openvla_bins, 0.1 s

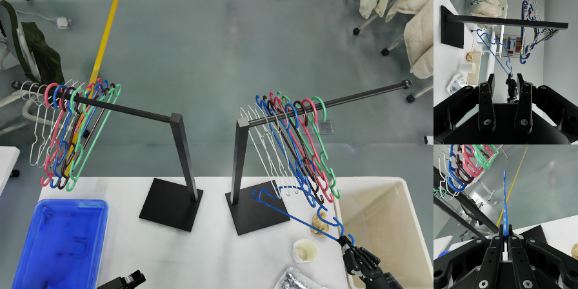R 342 260 838, -43 -63 64, 79 7 61, 6. L -205 349 822, 84 -46 29, -1 -55 -83, 40. Camera 1223, -1 -48 -88

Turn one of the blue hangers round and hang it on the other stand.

119 133 129 120 115 128 0 128 128 128 128 128 128 116
